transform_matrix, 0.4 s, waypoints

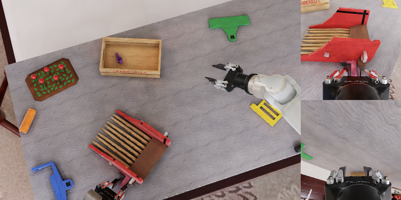R 651 -330 146, 62 47 -62, -69 71 -14, 49. L 360 55 99, 41 -58 -71, -77 -64 8, 25. Camera 164 15 1458, 32 -8 -95, -25 -97 0
right matrix: -0.378 -0.685 0.623 0.651 -0.514 0.715 0.475 -0.330 -0.770 -0.140 -0.622 0.146; gripper: 0.049
left matrix: 0.496 -0.767 0.407 0.360 -0.510 -0.637 -0.579 0.055 0.703 0.079 -0.707 0.099; gripper: 0.025

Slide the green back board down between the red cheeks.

right matrix: -0.500 -0.331 0.800 0.694 -0.251 0.940 0.233 -0.391 -0.829 -0.084 -0.553 0.139; gripper: 0.050
left matrix: 0.496 -0.767 0.408 0.360 -0.510 -0.637 -0.578 0.055 0.703 0.079 -0.707 0.099; gripper: 0.026
